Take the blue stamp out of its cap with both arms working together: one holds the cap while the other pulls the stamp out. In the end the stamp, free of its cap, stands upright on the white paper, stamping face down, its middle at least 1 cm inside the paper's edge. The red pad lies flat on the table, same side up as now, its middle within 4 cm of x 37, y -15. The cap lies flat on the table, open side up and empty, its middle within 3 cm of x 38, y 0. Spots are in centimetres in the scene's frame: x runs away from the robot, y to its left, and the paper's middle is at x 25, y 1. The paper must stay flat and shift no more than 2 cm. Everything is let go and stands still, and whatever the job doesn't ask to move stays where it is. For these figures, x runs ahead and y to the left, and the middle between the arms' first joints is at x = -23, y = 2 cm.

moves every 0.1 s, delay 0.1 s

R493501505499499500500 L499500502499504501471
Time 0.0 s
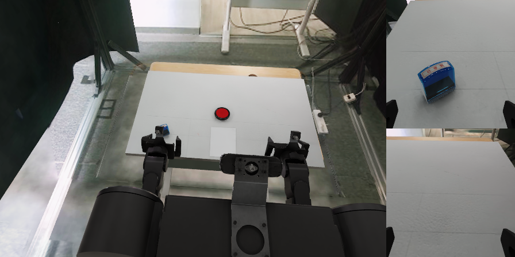C554 R586698385506534594600501493099e587698264 L472703392508540592600501491099e450698273

R488503510497497499500 L495500504498508502471
R477504519496495499500 L488498507497512504483
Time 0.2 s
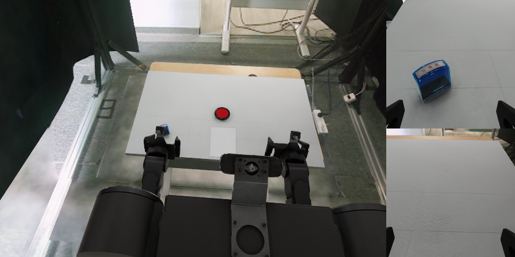C554 R585698385505535594600501494099e587698264 L474703391512541591599500487078e449697273

R470504527496494499500 L486495511497515504500
R477503520497496500500 L486495511499508504500
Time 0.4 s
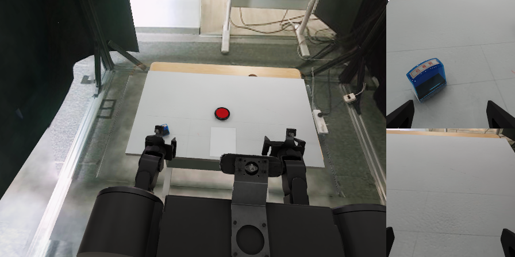C554 R581698388503537593600500497099e587699268 L474703391522543587597501475068e442695275

R477506518497496500500 L485499510498507504500
R474509521495494499500 L492501508496512502500
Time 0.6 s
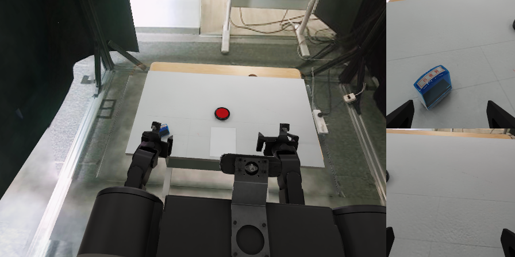C554 R577699392500539592600500500099e585699273 L472702392527544585595502469068e436693278

R475506521496495499500 L486499511498508504500
R475502522497495499500 L484497512498508504500
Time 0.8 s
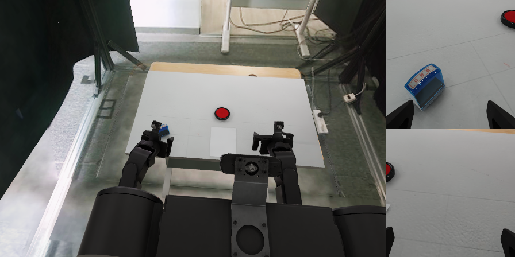C554 R573700395497542591600500504099e585699276 L471702393534547582592503461068e432691280

R472507522495494499500 L491500508496513502500
R476505519496496499500 L487500510498509504500
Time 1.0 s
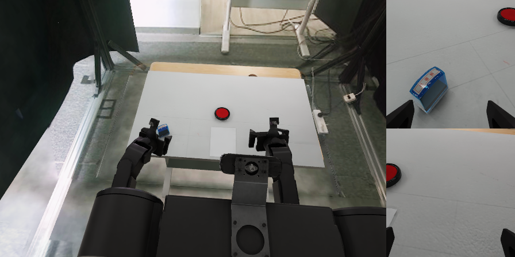C554 R569701398494544589600500507099e584699280 L471702394541549577588502453068e428689283

R475504520496496499500 L483499512498508504500
R471507522495494499500e500494530 L491500508496512503500
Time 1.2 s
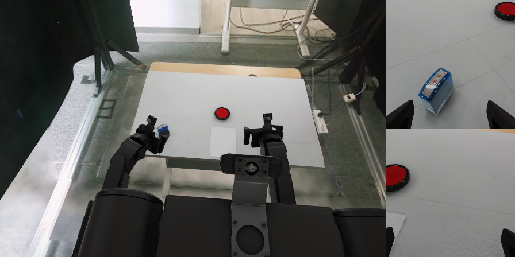C554 R564701402492546588600500509099e583698285 L469701395545550574584504446068e423686287

R476505520496495499500e503494527 L488500510497508504500
R476503520496494499500 L484498512498508503500
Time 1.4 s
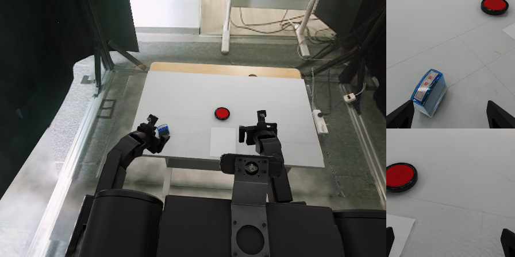C554 R559702406489549586599499513099e582697290 L469701395550553568579503439068e419683290

R475508521495494499500 L490500508496513502500
R478507519496495499500 L487501510497508504500
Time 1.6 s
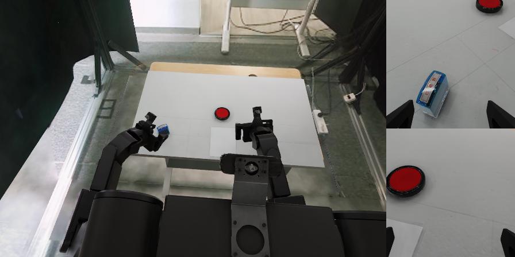C554 R556703409487551585599499516099e582696294 L469701396556555562573503432068e416680294

R473504520496495500500 L484499513498507504500
R472507519495495500500 L490500508496511502500
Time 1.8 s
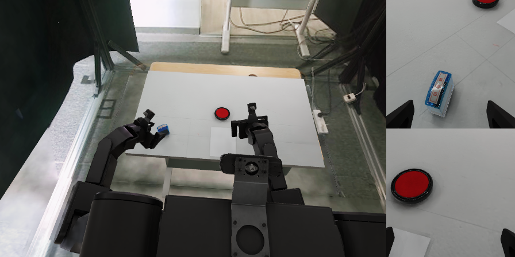C554 R552704412485553583598499519099e581695299 L467701397559557557568503427068e413677298

R474505518495495500500e499489528 L487499510497508502500
R477503515496495500500e502489526 L484498512498505503500
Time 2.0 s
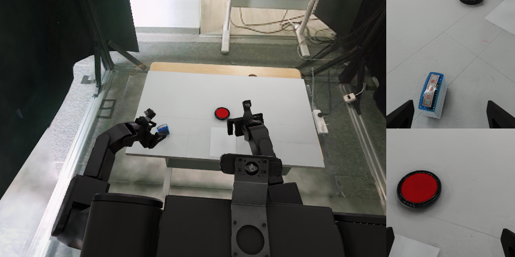C554 R547705416482556581598500522099e580694304 L467701398563559550561502421068e411674302

R484505514497496498500 L489501507497506503500
R490507513497498498500 L491499508498506502500
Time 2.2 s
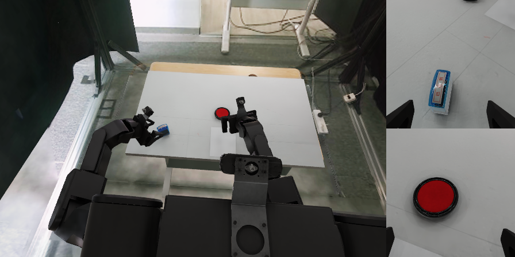C554 R542705418479557579597501526099e580692308 L466701398565560546557502418068e410672305

R490505511497498499500 L489497509499504501500
R487502509498497499500 L488498508498503501500
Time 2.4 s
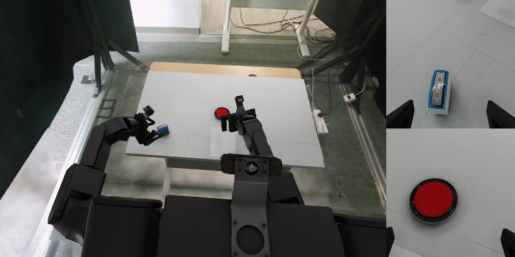C554 R542706420479559578597500526099e580691310 L466701399566562542552502415068e409670308

R489500506e504493513 L491498506
R490500505e505493512 L492498507499500501500
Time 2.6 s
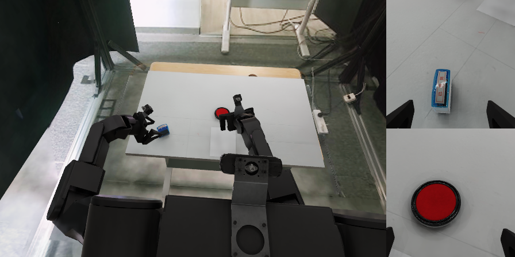C554 R540706421478560577596501527099e579690312 L465701399568562539550500413068e409668310

R494502506499498498500 L492498505499502501500
R501504508498499498500 L492497506500503501500
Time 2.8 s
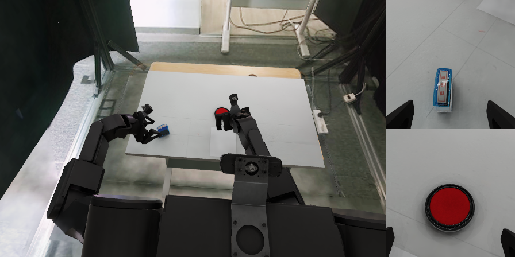C554 R536706421476560576596502529099e579689314 L465701399568563537548500412068e409668311

R500503508 L490495508500502501500
R498502507499499499500 L491497507499501501500
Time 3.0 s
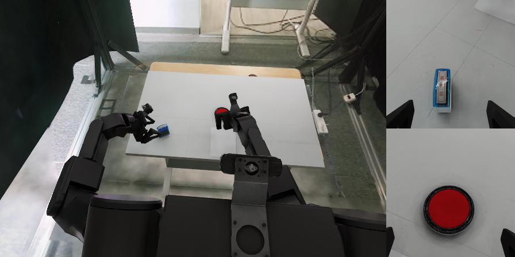C554 R536706422476561576596501529099e579688315 L465701400569563535545500411068e409667313

R498502505e505494509 L492498506
R499501504e506495508 L493498505
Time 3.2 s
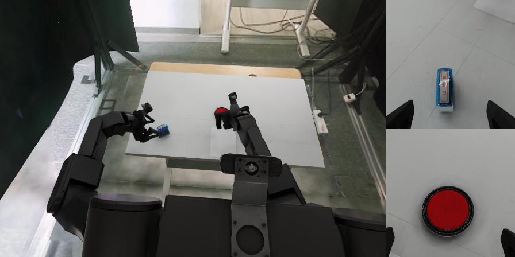C554 R536707423475561575596502530099e579688316 L464701400569564534544500410068e409666314

R502500503 L493497504
R507501503 L494496504
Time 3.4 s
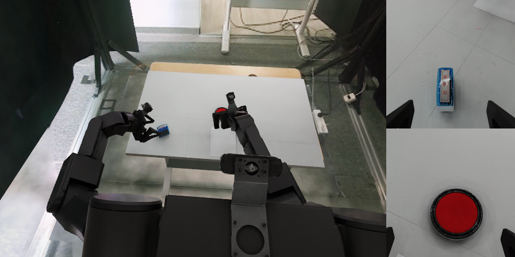C554 R534706423474561575595503531099e580687317 L464701400569564534545499410068e409666314

R507502503 L495497503
R506501503 L497499502
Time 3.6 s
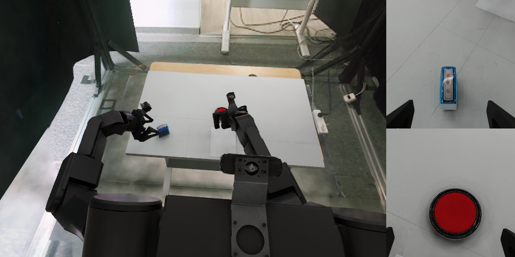C554 R534706423474561575595502531099e580687317 L463701401569564534545499411068e408665314

R505501503
R502500502
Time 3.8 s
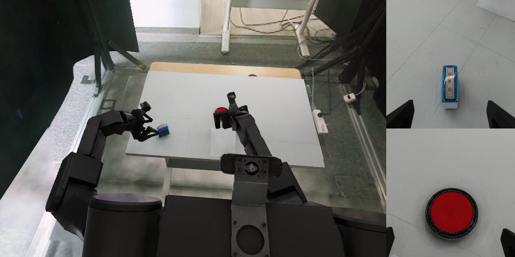C554 R535707424475561575595501530099e580687317 L463701401569564534545499411068e408665314

hold
hold
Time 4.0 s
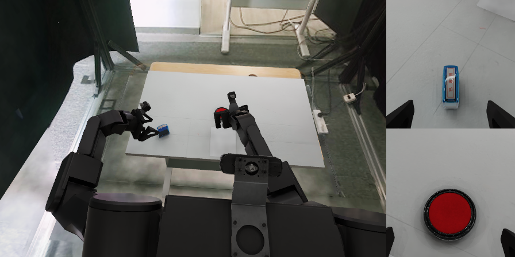C554 R535707424475561575595501530099e581687318 L462701401569564534545499411068e408665314

hold
R498509508 L507509504500500500490
R496519517 L514519507500500500490
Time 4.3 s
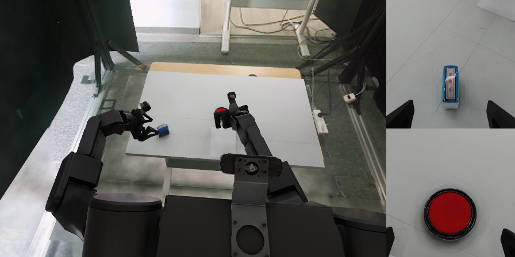C554 R536707424475561575595501530099e581686318 L462701401568564535545500411066e409665315

R494525518 L521524508499500499494
R490524514497500500500 L527523505
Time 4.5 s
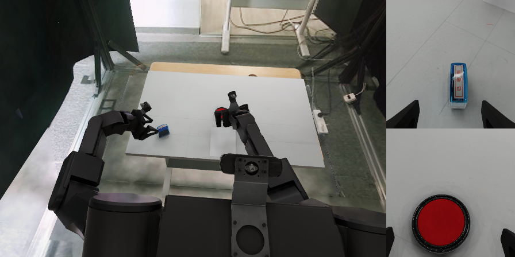C554 R537710429477560577596499529099e581684321 L463704403567565536546501411058e410666316

R485515507 L518515503
R484509505e494492512 L512510503
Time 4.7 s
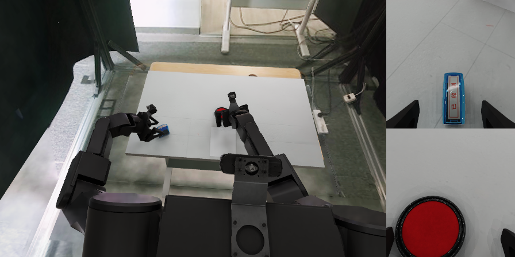C554 R538715432478561576596499528099e580683324 L467708404568564535545500411058e413668317

R486506507e496491513 L511509505
R491504505500498499460 L513507502500500499460
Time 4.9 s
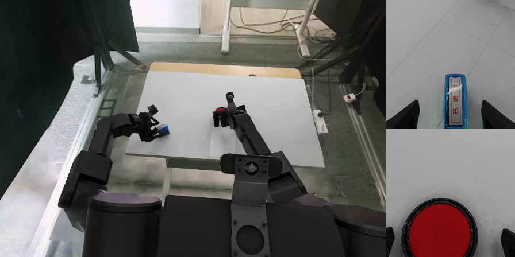C554 R535716433476561575596501529099e579681326 L468709405568565535546500411058e414669318

R495503501499499500460 L511504500500501499460
R493501498499499501460 L507503498500501500460
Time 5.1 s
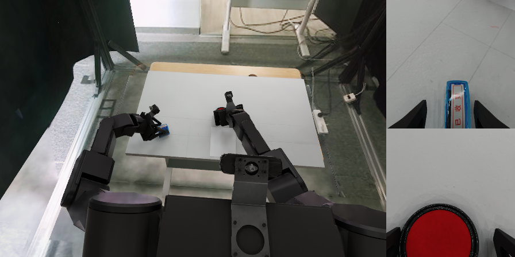C554 R535717434477562575596500530076e579680328 L469710406568564536546500411033e415669319

R494501498500500501460 L506503498499501500477
R494500499500500501460 L506502498499501500482
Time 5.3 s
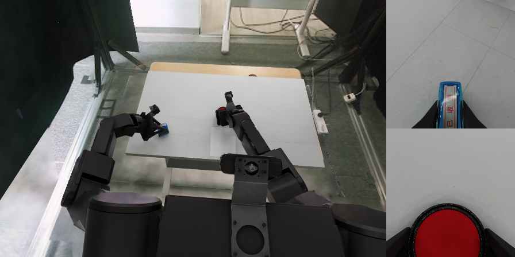C554 R535717434477562575596500530067e579680328 L469710406568564536546500411018e415669319

R493501498500499500460 L506503498500501500482
R493501498 L506503498500501500482
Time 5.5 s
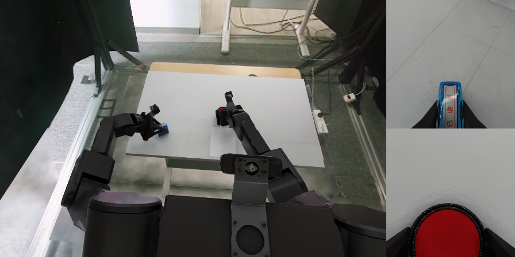C554 R535717434477562575596500529067e579680328 L469710406568564536546500411018e415669319

R495495498 L506496497
R496490498 L506489498
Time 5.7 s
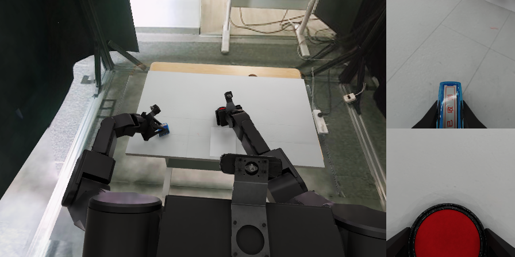C554 R535717434477562575596500530067e579680328 L470710406568564535546500411018e416669319

R499485499 L505484499
R500481501 L505481500
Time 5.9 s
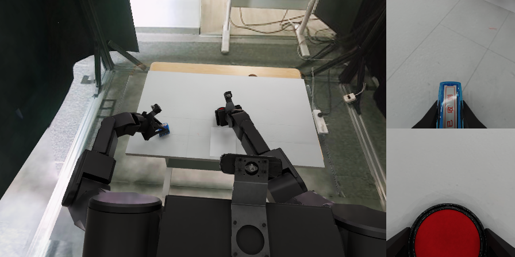C554 R534716433477563574595500530067e579680328 L471709406567565534546499411018e416669319

R501484502 L501487500
R502490501 L499493500
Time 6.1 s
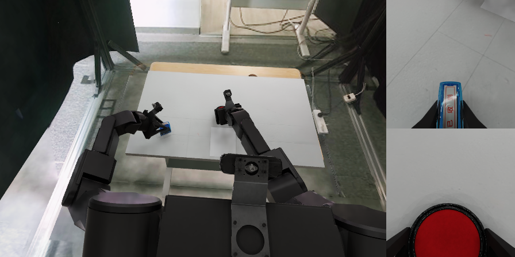C554 R533714433476563574595500531067e579680328 L472707405568565534545499411018e416669319

R503494501 L498496500
R502493501 L498496501
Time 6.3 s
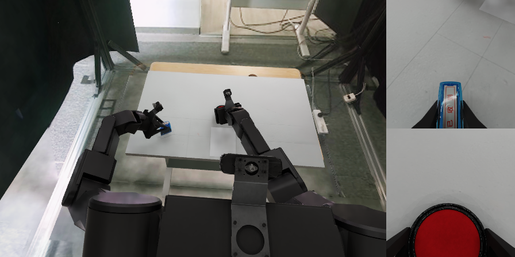C554 R533713433476563574595500531067e579680328 L472706405568565534545499411018e416669319

R503494501 L499496500
R502494501 L498497500
R503496501 L498498500
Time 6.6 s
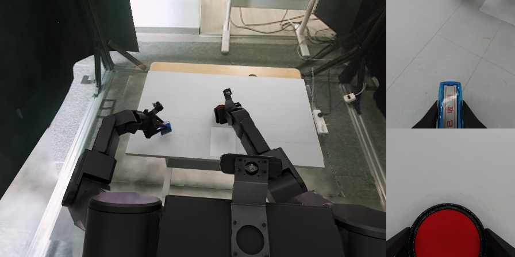C554 R533712434476562575595500531067e579680328 L473706405568565534545500411018e416669319

R503499500 L497499500
R503500500 L497500500
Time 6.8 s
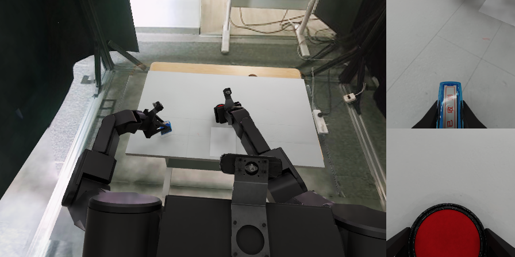C554 R533712434475561575595500531067e579680328 L472705405568565534545500411018e416669319

R503501499
R503502499
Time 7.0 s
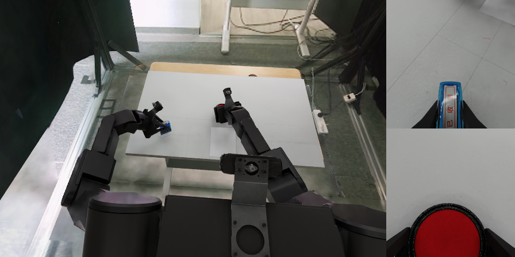C554 R533711434475561575595500531067e579680328 L472705405568565534545500411018e415669319

R502502499
R501502499
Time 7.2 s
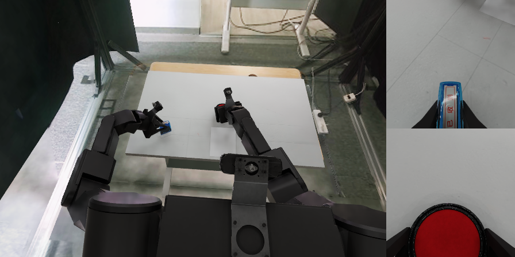C554 R533711434476561575595500531067e579680328 L472705405568565534545500411018e415669319

R501502499
R501502499
hold
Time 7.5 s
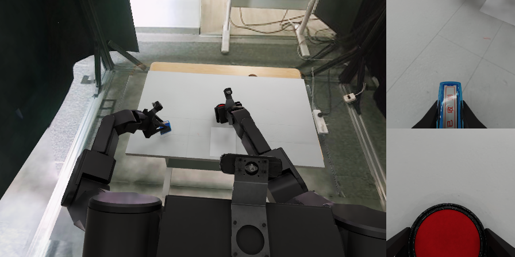C554 R533711434476561575595500531067e579680328 L472705406568565534545500411018e415669319

hold
hold
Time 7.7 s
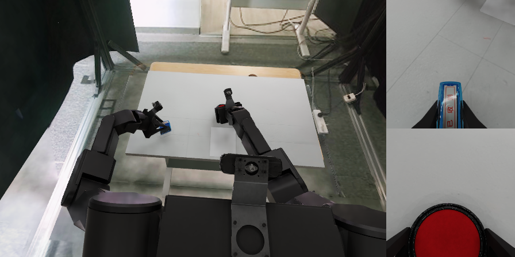C554 R534712433476561575595500531067e580680327 L472705406568565534545500411018e415669319

hold
R514499497500497501490 L512498501500497500490
R527499493500495501490 L524495503500494500490
R543500492500496500490 L538491501501496498490
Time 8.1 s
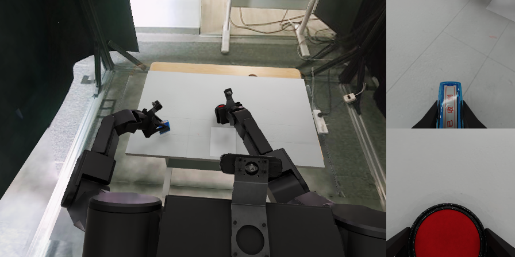C554 R535711432472561574594501535067e582680326 L471705407565566538550500413018e416670318

R542500491500495500490 L546489501501497497490
R536497492500493500490 L542489502501496497490
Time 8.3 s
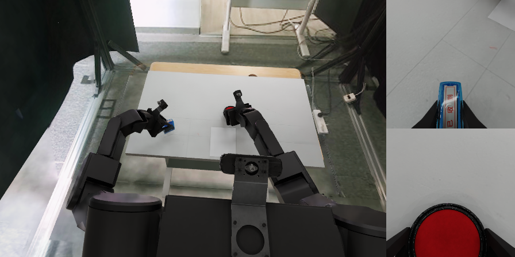C554 R544712431470562573593501538067e590681324 L478704407563566540554500416018e419673318

R521496496500496500490 L528491500502498498490
R524497496501497500490 L527492500502498499490
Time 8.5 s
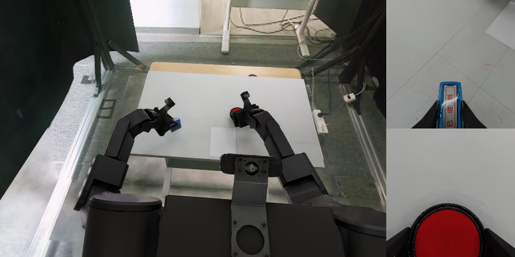C554 R551712429467562571591500542067e596680322 L484703408563565542556499417018e423676318

R524496493501494501490 L528493503501496500490
R538498491500494500490 L539490502501496498490
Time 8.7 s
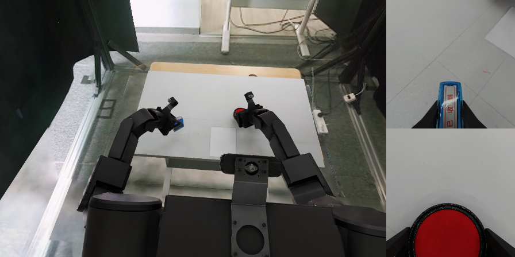C554 R554712427463562570589501546067e600679321 L486702408560566545560500420018e425677318

R531500495 L532492500
R526500496500498499490 L532492499501498498490
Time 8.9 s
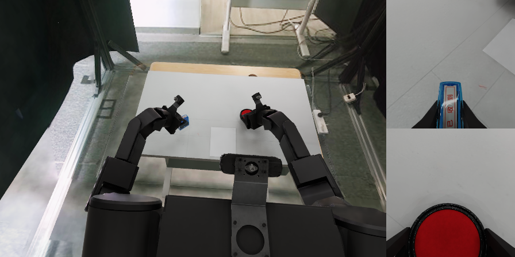C554 R562711426461562568587500549067e605678320 L493700409560565547562499422018e429680318

R521500493500494501490 L534494502501494500490
R525502494500495501490 L539492500501496499490
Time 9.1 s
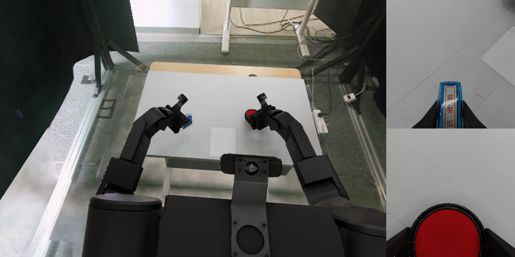C554 R565711424458561567585500553067e609677318 L495700410556566550567500425018e433681319

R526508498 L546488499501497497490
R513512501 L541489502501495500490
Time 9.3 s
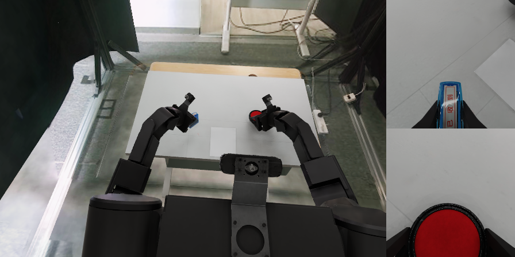C554 R570711423457561567583499555061e612675317 L502698411555565553570499428018e438684319

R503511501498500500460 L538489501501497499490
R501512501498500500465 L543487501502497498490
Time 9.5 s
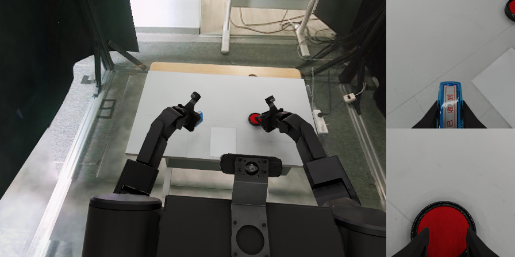C554 R572712423456561567584500555025e613675317 L508698411552566555573499432018e444686320

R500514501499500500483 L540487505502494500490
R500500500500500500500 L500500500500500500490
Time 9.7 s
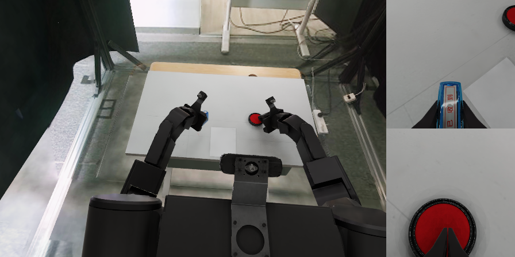C554 R573713423456560567584500555000e613675317 L513698412548566557577500436018e449687320

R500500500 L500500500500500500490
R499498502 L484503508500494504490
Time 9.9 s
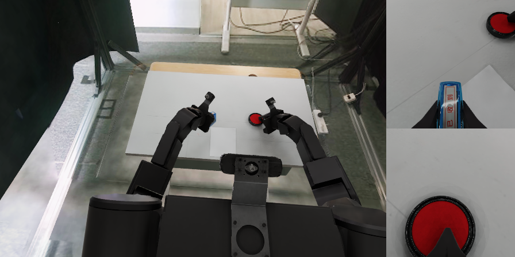C554 R573714423456561567584500555000e613675317 L516697411550566556576499435018e452688320

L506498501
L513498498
